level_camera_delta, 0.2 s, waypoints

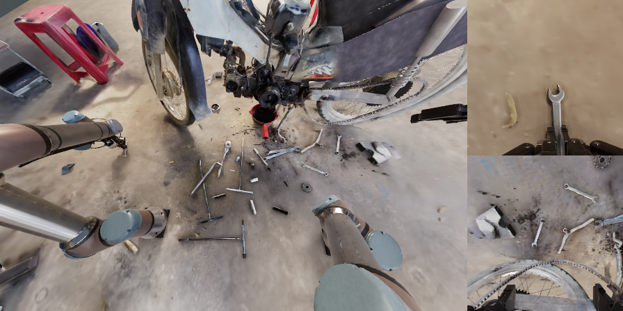R 564 343 260, 7 87 48, -99 2 10, 88. L -813 765 435, 0 100 0, 96 0 27, 9. Camera 782, -5 91 41, 100 6 0

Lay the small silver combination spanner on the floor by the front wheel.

L500500500500500500521
